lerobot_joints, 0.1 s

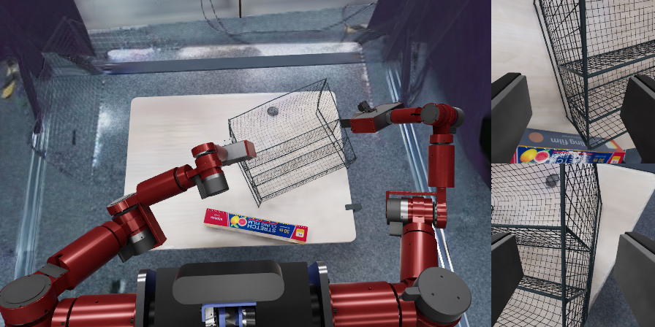R joints 158 -72 75 44 -125 87 -24, 568 -387 196, 37 52 -77, 49 -81 -31, 55. L joints -135 -118 154 -73 -20 94 -83, 447 -15 205, 28 -28 -92, 10 -94 32, 54. Camera 6 -28 1291, 36 -1 -93, -4 -100 -1
{"right_j1.pos": 158.1, "right_j2.pos": -71.5, "right_j3.pos": 75.2, "right_j4.pos": 43.6, "right_j5.pos": -125.0, "right_j6.pos": 86.8, "right_j7.pos": -24.0, "right_grip.pos": 71, "left_j1.pos": -135.2, "left_j2.pos": -118.2, "left_j3.pos": 153.9, "left_j4.pos": -73.3, "left_j5.pos": -19.7, "left_j6.pos": 93.7, "left_j7.pos": -83.5, "left_grip.pos": 69}

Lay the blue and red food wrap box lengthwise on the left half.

{"right_j1.pos": 164.5, "right_j2.pos": -70.0, "right_j3.pos": 75.0, "right_j4.pos": 39.3, "right_j5.pos": -124.5, "right_j6.pos": 90.2, "right_j7.pos": -25.1, "right_grip.pos": 69, "left_j1.pos": -130.0, "left_j2.pos": -112.1, "left_j3.pos": 160.3, "left_j4.pos": -87.9, "left_j5.pos": -18.9, "left_j6.pos": 93.6, "left_j7.pos": -76.0, "left_grip.pos": 100}
